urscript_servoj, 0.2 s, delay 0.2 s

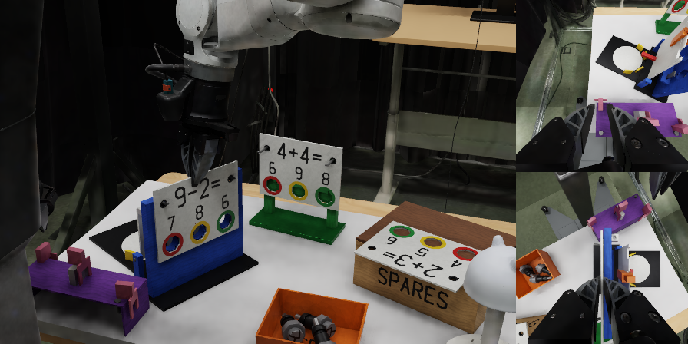R joints -20 -58 -1 -83 -7 -12 76, 386 -75 191, -18 10 -98, 46 89 0, 3. L joints 60 -33 -1 -124 -91 1 68, 264 150 125, 46 0 -89, 1 -100 0, 20. Camera -434 -465 611, 86 30 -42, 33 -94 0
servoj([-0.3572, -1.0089, -0.0183, -1.4566, -0.1281, -0.2025, 1.3293]) # right
rq_move(246) # right
servoj([1.0476, -0.5723, -0.0125, -2.1630, -1.5894, 0.0191, 1.1858]) # left
rq_move(191) # left

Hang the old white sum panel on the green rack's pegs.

servoj([-0.2913, -0.9144, -0.0932, -1.5536, -0.0842, -0.1971, 1.2970]) # right
rq_move(255) # right
rq_move(190) # left
